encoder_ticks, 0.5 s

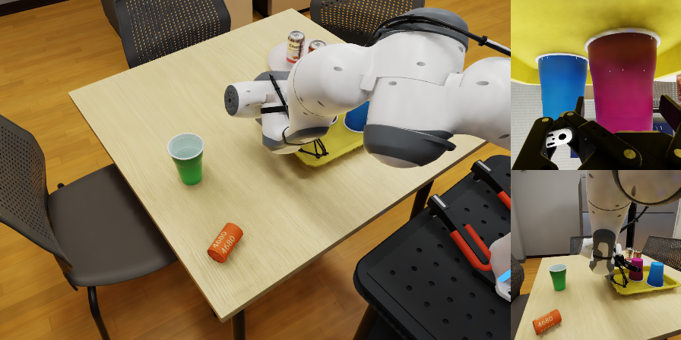R joints 52 69 -45 -92 -20 121 123, 628 -45 74, -1 -89 -45, 100 -1 1, 88. Camera 2 669 836, 53 -40 -75, -61 -79 -1
2637,2830,1535,1006,1820,3421,3450,88

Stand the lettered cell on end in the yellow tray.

2701,2698,1527,952,1818,3385,3410,70
